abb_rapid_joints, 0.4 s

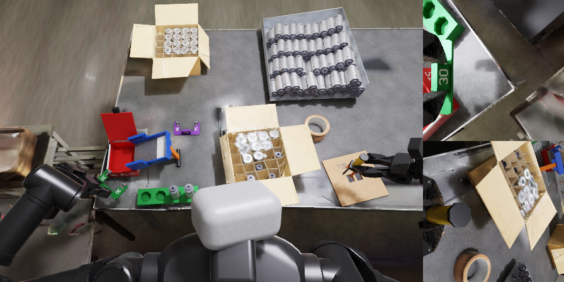R joints 35 -65 -44 -97 -34 15 77, 377 -452 179, 38 67 -64, 87 -50 -1, 22. L joints 69 76 71 -131 -126 -71 33, 313 426 106, 21 -17 -96, 63 78 0, 36. Camera -38 29 1153, 46 2 -89, 1 -100 -1
T_ROB_R: MoveAbsJ [35.1,-65.3,-43.9,-97.4,-34.1,15.0,77.3], vmax, fine, tool0;
T_ROB_R: g_MoveTo 21.9;
T_ROB_L: MoveAbsJ [69.1,76.0,71.4,-130.8,-126.5,-71.5,33.0], vmax, fine, tool0;
T_ROB_L: g_MoveTo 35.8;

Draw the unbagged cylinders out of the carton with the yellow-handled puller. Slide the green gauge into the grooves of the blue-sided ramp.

T_ROB_R: MoveAbsJ [35.1,-68.9,-51.6,-112.1,-39.4,27.5,79.4], vmax, fine, tool0;
T_ROB_R: g_MoveTo 0.0;
T_ROB_L: MoveAbsJ [74.3,88.6,76.0,-123.0,-145.6,-52.1,58.5], vmax, fine, tool0;
T_ROB_L: g_MoveTo 0.0;
